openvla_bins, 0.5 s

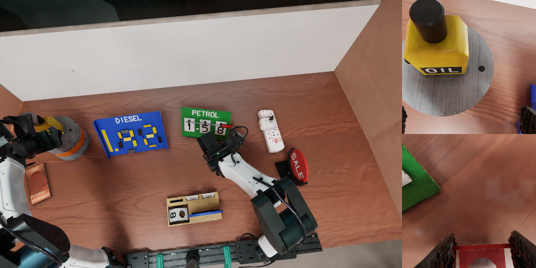R 118 74 864, 35 -9 93, 83 50 -26, 43. L -537 11 749, -13 -27 95, 95 -29 5, 85. Camera 878, -2 -45 -89

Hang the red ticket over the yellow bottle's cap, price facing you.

114 132 112 131 96 92 86 179 140 126 115 174 138 229
